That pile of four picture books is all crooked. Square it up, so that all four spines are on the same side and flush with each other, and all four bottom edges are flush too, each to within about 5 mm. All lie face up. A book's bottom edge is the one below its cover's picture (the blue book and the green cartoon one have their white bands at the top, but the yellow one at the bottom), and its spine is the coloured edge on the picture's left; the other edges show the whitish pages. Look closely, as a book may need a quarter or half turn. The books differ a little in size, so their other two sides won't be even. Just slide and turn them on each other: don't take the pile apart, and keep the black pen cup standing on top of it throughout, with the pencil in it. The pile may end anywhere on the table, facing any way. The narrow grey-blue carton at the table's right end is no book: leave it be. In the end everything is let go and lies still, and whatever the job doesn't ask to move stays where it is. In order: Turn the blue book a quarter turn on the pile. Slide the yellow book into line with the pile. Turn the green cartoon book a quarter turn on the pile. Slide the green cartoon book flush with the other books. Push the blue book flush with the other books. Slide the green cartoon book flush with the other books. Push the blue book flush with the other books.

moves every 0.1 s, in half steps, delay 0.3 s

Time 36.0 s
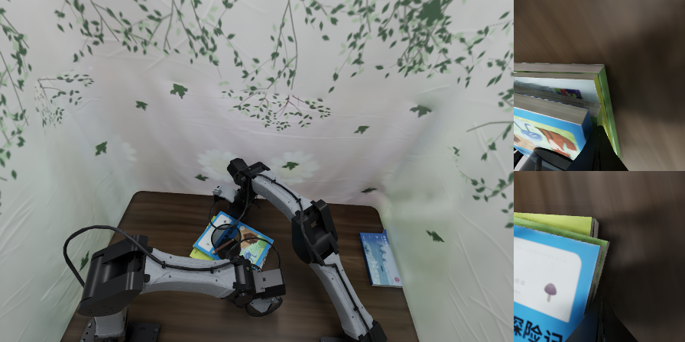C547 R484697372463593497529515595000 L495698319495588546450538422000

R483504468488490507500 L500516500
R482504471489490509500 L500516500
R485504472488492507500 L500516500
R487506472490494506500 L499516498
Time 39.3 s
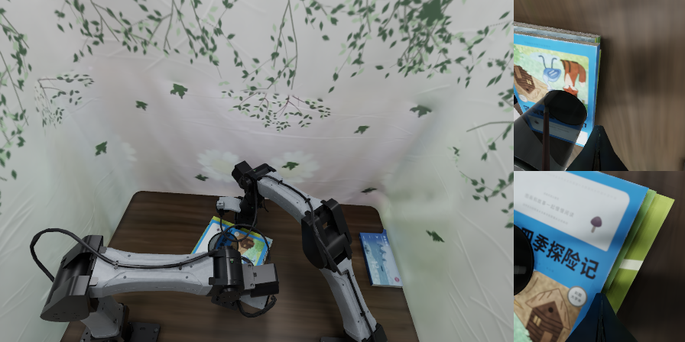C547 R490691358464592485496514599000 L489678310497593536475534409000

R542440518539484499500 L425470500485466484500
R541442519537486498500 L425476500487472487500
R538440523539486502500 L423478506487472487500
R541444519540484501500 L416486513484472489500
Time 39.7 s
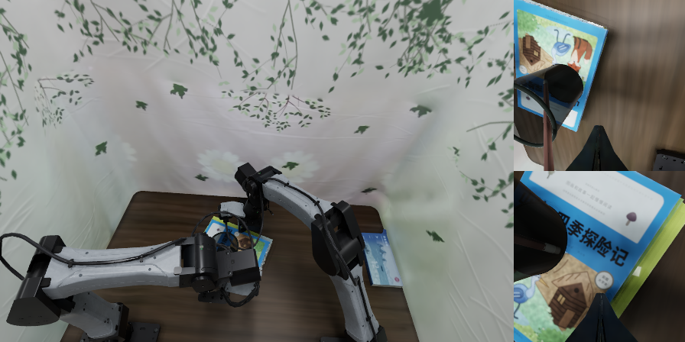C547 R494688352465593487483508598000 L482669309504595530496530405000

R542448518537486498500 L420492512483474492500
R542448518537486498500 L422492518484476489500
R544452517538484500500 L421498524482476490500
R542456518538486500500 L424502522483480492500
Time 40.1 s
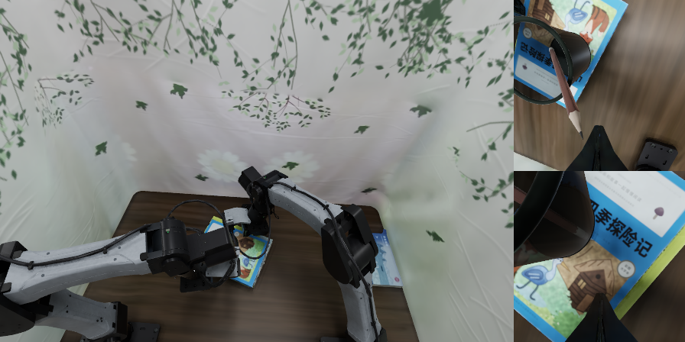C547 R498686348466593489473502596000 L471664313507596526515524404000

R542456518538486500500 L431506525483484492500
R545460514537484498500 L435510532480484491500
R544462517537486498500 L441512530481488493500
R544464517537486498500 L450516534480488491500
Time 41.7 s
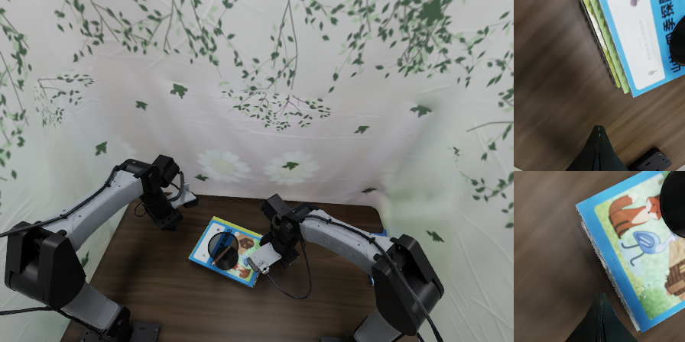C547 R517689328470595496436483575000 L445674348516599498570487430000

R539498518533486496500 L516536525486472490500
R541498517532488494500 L513536525486472490500
R530486529531494497500 L510532512487476491500
R517478539529500498500 L508526509493480493500
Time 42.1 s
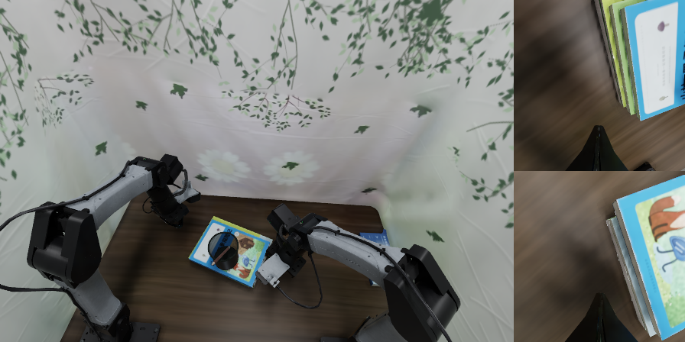C547 R522693323472596498428480567000 L446682355520598493578480441000

R513474544526504500500 L508522505493484493500
R513474544525506498500 L504522495491486494500
R513474544523506500500 L503524489490488495500
R513474544523506500500 L500522488491490496500
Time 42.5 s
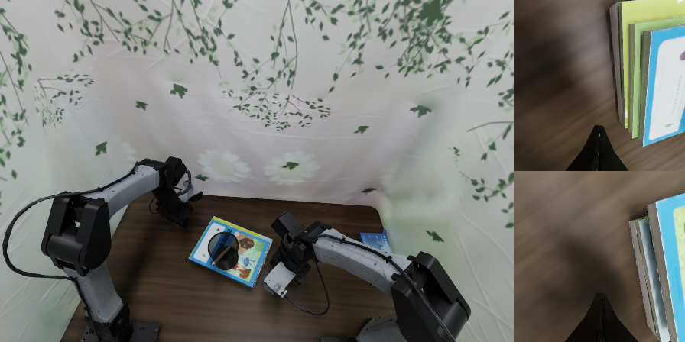C547 R524695320473596499424479561000 L448688359523597491584476451000

R512478537521506499500 L499524484489490497500
R511486529513506499500 L498526482489492497500
R509492518508504497500 L498526482489492497500
R505496511 L498522482491494496500
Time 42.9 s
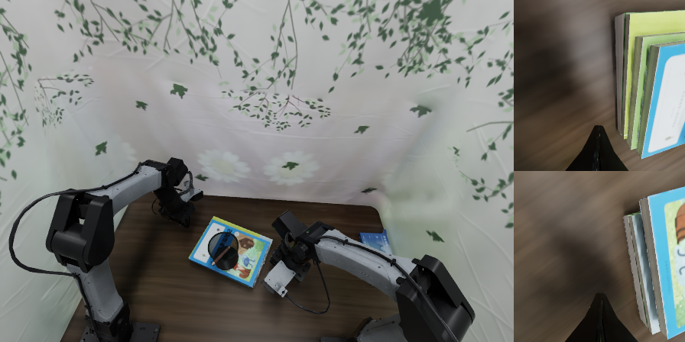C547 R524693323472596505424475559000 L449690360525596491586474457000

R500496507 L497516481492496495500
R498496504 L495510482493498497500
R497496502 L495508482493498497500
R497496502 L495506484493498497500
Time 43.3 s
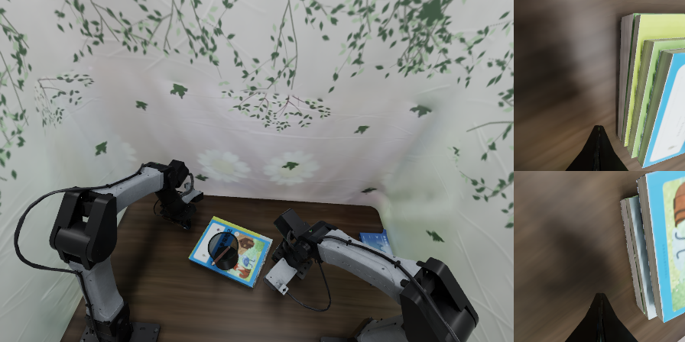C547 R526692325474596509424474560000 L450693360525596489587473460000

R497496502 L494506483493498497500
R497496502 L496504486
R497496502 L498502489
R497496502 L500498496
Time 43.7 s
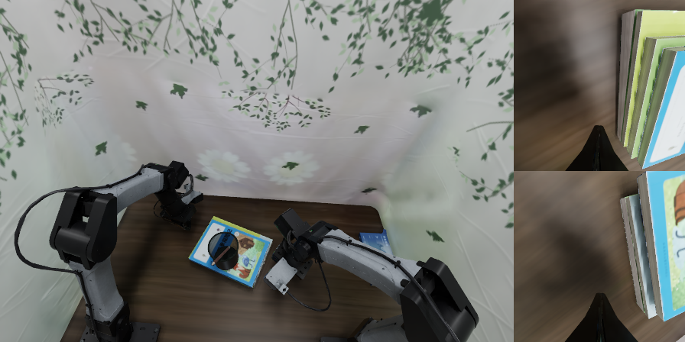C547 R526692325474596510424474560000 L450694360526596488588472461000

R497496502
R497496502
R497498502
hold
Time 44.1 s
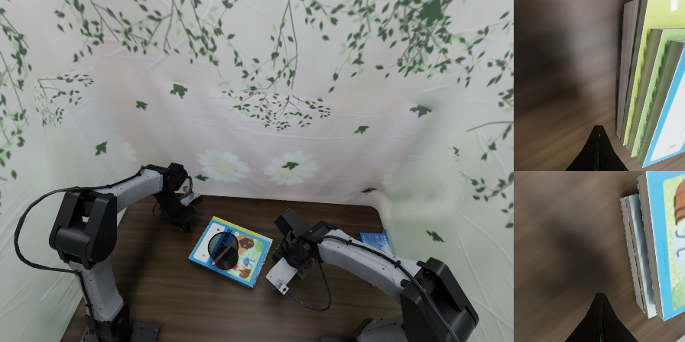C547 R526692325474596510424474560000 L449695358527595487588470462000

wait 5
L507504489
L514510477
L523514469
L529514467502498499500
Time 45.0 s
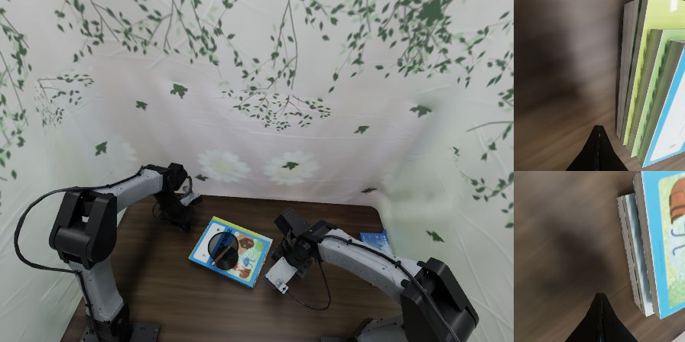C547 R526692326474596510425473560000 L449695358527595486588470462000

L531516466
L528514466
L523508476
L516502488
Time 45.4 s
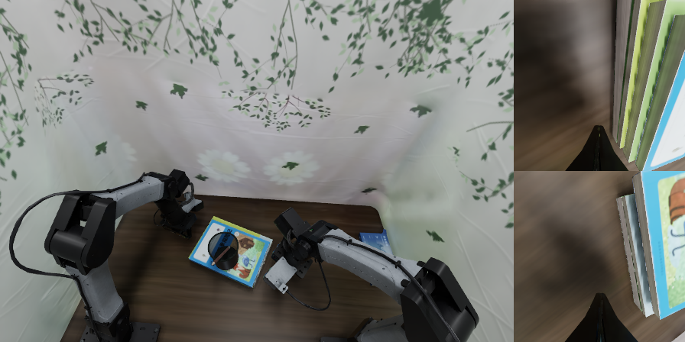C547 R526692326473596510425473560000 L451698353527595487588470462000

L511498498
L509498499
L509498499
L509496499
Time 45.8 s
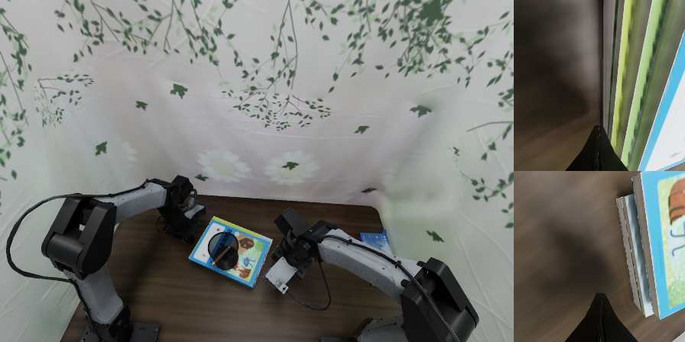C547 R526692326473596510425473560000 L453700350527595486588470463000

L507498500
L504498500
hold
L504500500
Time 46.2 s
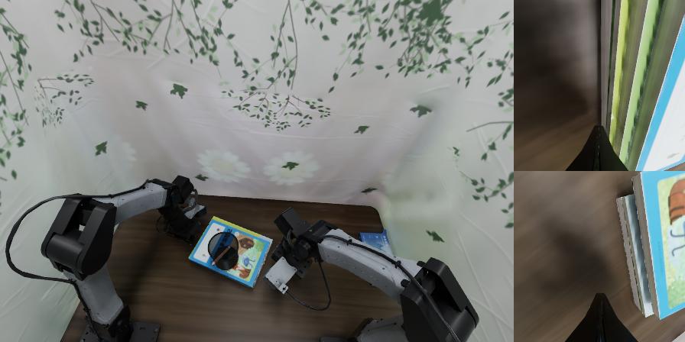C547 R526692326473596510425473560000 L454700349527595487588470463000

L506500498
L511500495
L512500493
L514500491
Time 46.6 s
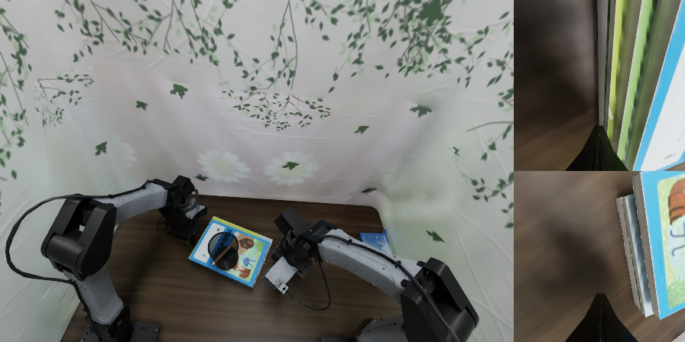C547 R526692326473596510425473560000 L455699349527595487588470463000

L514500491500498500500
L512500493
L511500491
L514500489
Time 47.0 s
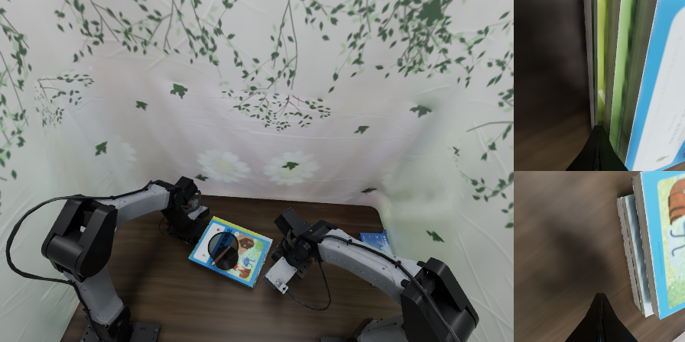C547 R526692326473596510425473560000 L457699348527595487588470463000

L516500488498498501500
L514500491
L510500494
L508500495
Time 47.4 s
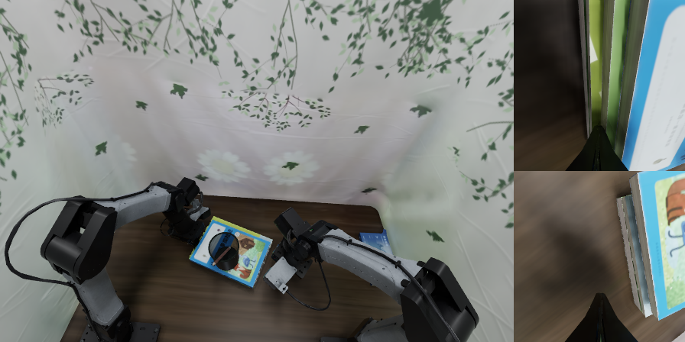C547 R526692326473596510425473560000 L458699348526596489589471463000

L507500496
L507500496
L507500496
L507500496
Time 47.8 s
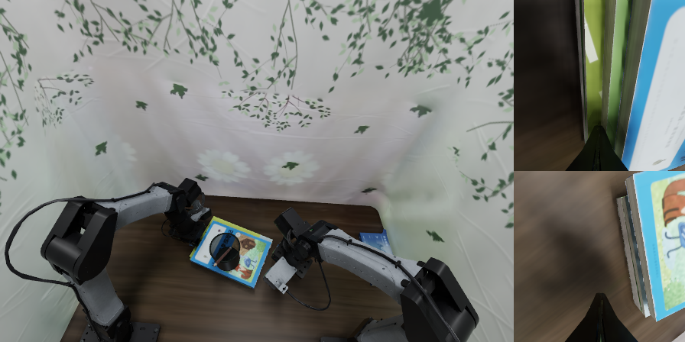C547 R526692326473596510425473560000 L458699347525596489589472465000

L505500497
hold
hold
hold
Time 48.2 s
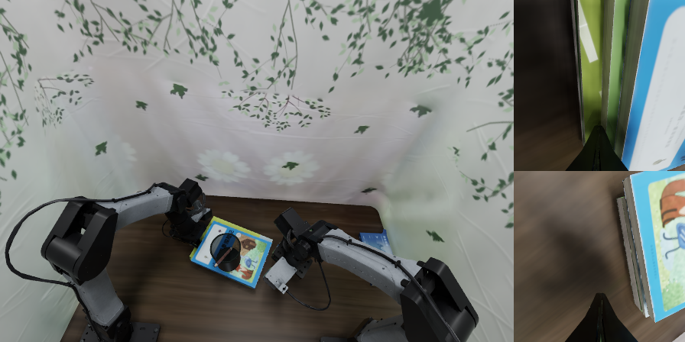C547 R526692326473596510425473560000 L459699347525596488589472464000

L506500498
L508500497
L506500498
hold
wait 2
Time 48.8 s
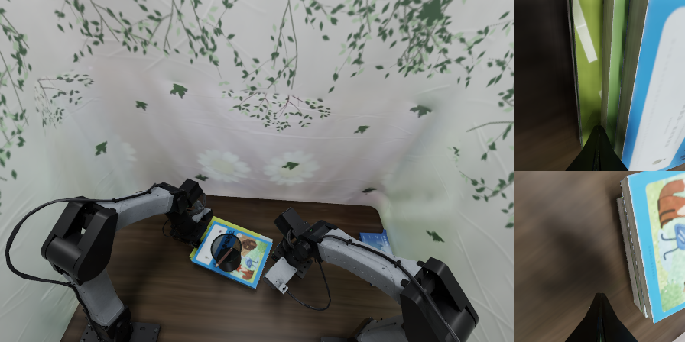C547 R526692326473596510425473560000 L460699346526596488589472464000

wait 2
R485506491502492499500 L481496507499496503500
R469512481506482498500 L462494515502490506500
R461518475507474496500 L437492502509504506500
R465522470507472493500 L413490489519518507500
R481522477505480492500 L419492485520524509500
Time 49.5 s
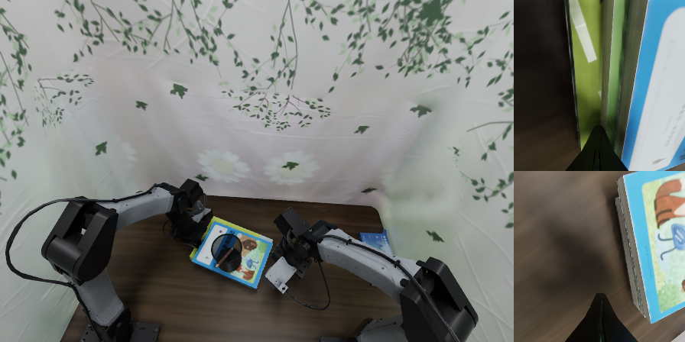C547 R524692326472596511424472558000 L460699346527596488589471465000

R481524477506478491500 L419496480525534513500
R476528473508476490500 L412502477528540518500
R484524475505480490500 L405502473529544524500
R501520483504490491500 L409502475533546529500
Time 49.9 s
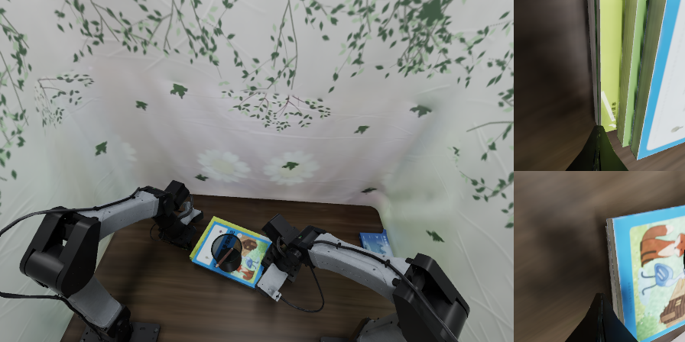C547 R517693323470595510417469547000 L452697343529595492586471459000

R512514493504496491500 L415504473530546536500
R512512493502498492500 L416506472528544541500
R511512491502498492500 L425508474527542547500
R511512491500498493500 L431508473526540550500
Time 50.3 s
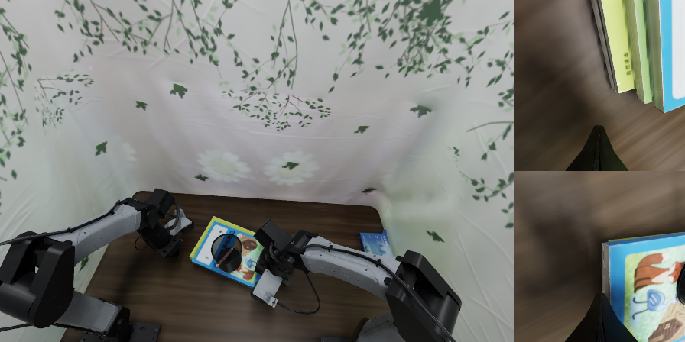C547 R513695321470595510413469539000 L443696336524597500577481439000

R511512491500498493500 L441508473525540551500
R512512493 L446506477523536552500
R498500501502500499500 L453506478522534554500
R485486510505500504500 L457504477523530556500
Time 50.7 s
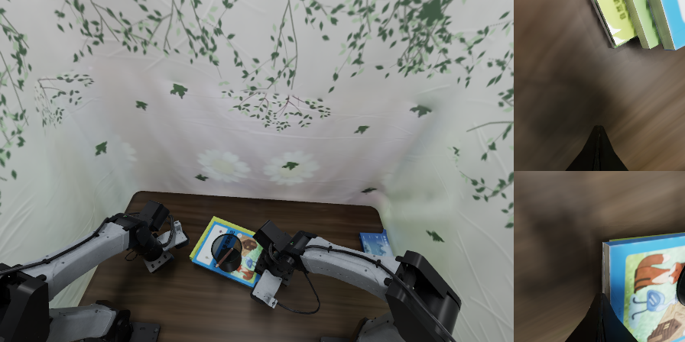C547 R513695321471595511413469538000 L436697330511599509563500422000

R479484511 L465502477523528556500
R474484512 L471500480525524555500
R469482515503502505500 L480498484526522552500
R464478518503504505500 L490496488529522550500
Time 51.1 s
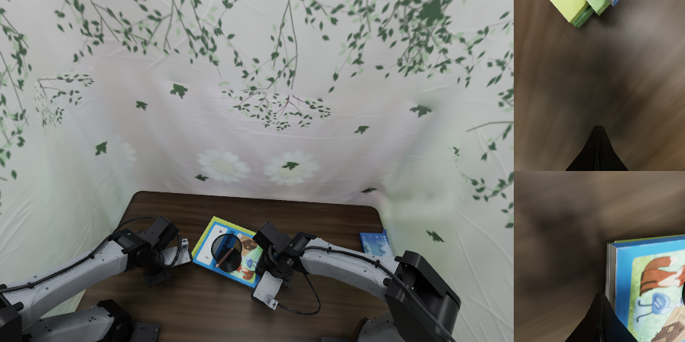C547 R514696321473596511412471537000 L436698323498598518541518410000

R471490511500506504500 L505494492530524545500
R482502502498506501500 L519492497533526538500
R485500502498506501500 L539486506534528524500
R485494507500506504500 L556478514536530513500
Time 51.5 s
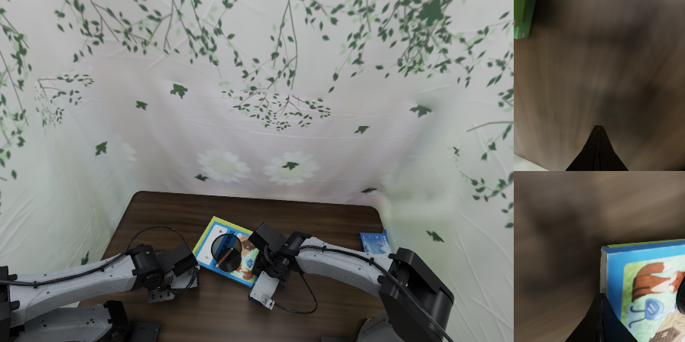C547 R512696321474596511411472536000 L439700316483595527515530406000

R486488509502506506500 L572470524537532495500
R486486509502504506500 L579468528536534487500
R486486509502504506500 L573466534535534480500
R486486509502504506500 L565466535532534480500
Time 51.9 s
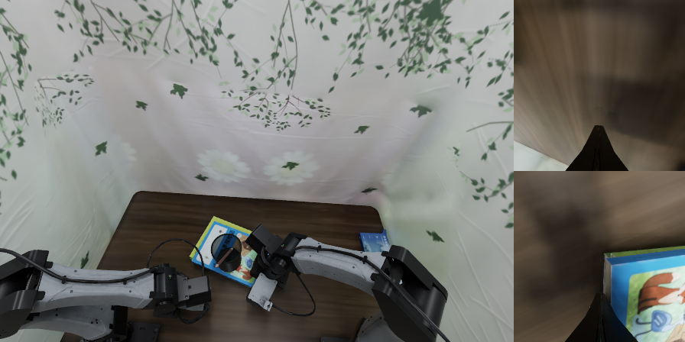C547 R511698320476597509411474537000 L446702310480590538491537408000

R486486509502504506500 L536468534529526489500
R486488509 L516478533527522495500
R488488507 L512484530527520495500
R490490506 L512484530527518495500
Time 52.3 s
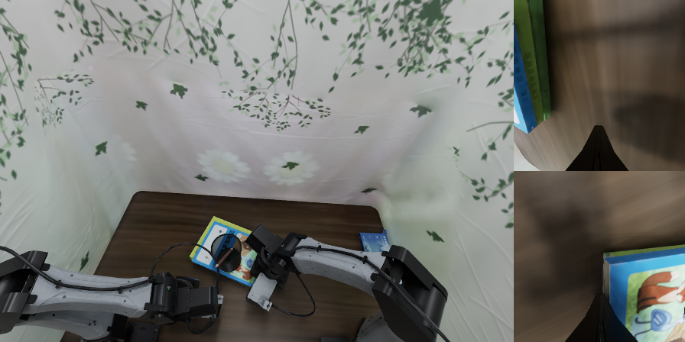C547 R511698320476597509411474538000 L460699311504588548484548414000

R495494503 L502486529524514501500
R497496502 L498486530524510501500
L500486531523510500500
L500486531524508497500
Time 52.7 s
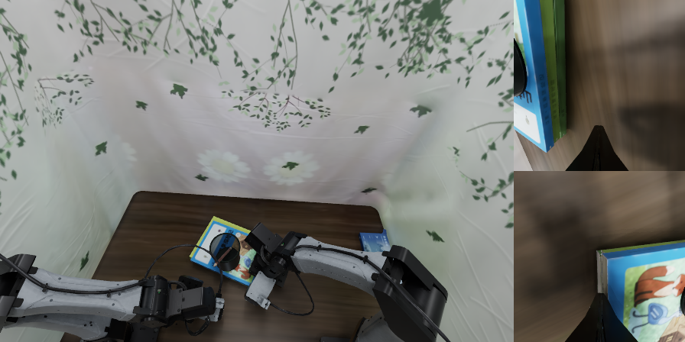C547 R510697321474596510412472539000 L466698311519584551479554418000

L500488531524508497500
L498490530522506498500
L492490529521502503500
L484492527517498508500
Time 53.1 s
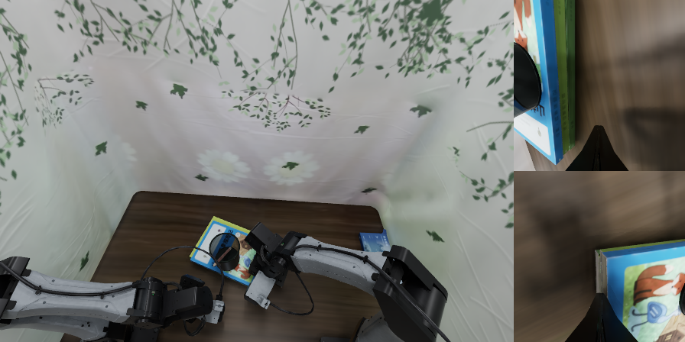C547 R510697321474596511412472539000 L469697312529580552477559422000

L484494527516496507500
L484494527516494507500
L484494527514492508500
L484494527514492508500
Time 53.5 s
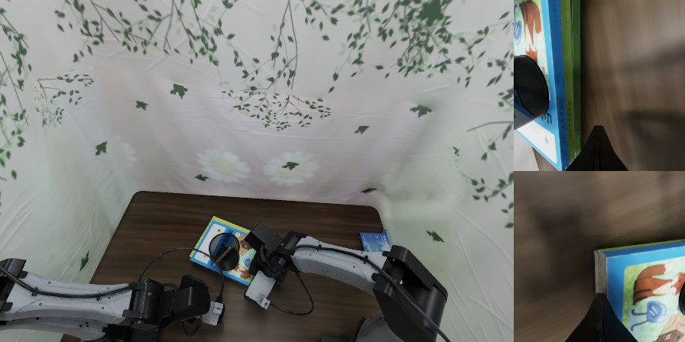C547 R510697321474596511412472539000 L471696312534578553475562425000

L484494527513492506500
L487496520510494505500
L490498514508496505500
L494500506
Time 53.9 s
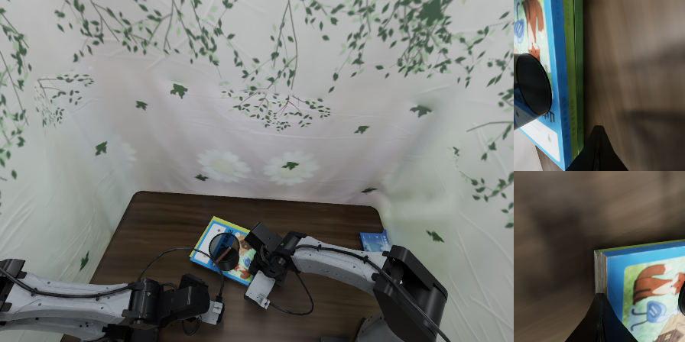C547 R510697321474596511412472539000 L470696313534576555475563427000

L495502503
L497502499
hold
hold
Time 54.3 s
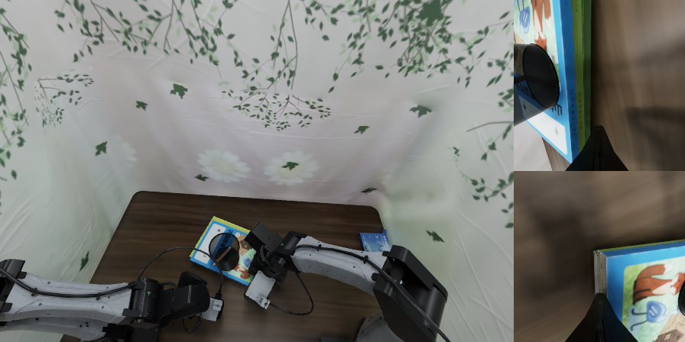C547 R510697321474596510412472539000 L469695315531575559476566429000

hold
R512492497496502500500 L510508505498500504500
R526484496491506501500 L524516511499500506500
R541484498493510507500 L537516517499500506500
R552486503500512514500 L548508520499502503500
R558498499501514516500 L556498521498504501500
